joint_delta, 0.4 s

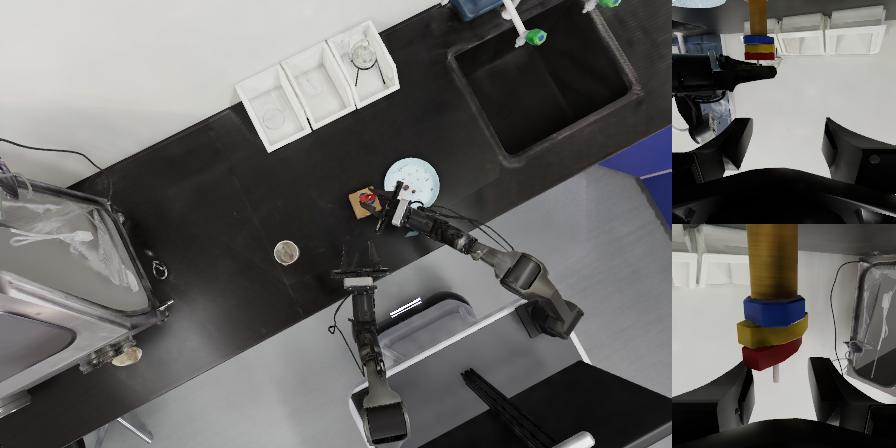R joints 27 141 -97 -19 -39 17, 577 46 157, 77 63 0, -63 77 1, 36. L joints -17 104 -44 9 -51 -6, 460 137 199, 91 -41 -9, 41 91 0, 61. Camera 461 208 1237, 8 -4 -100, -45 -89 0

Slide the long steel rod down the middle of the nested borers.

R482401661496438486499 L500500500500500500501
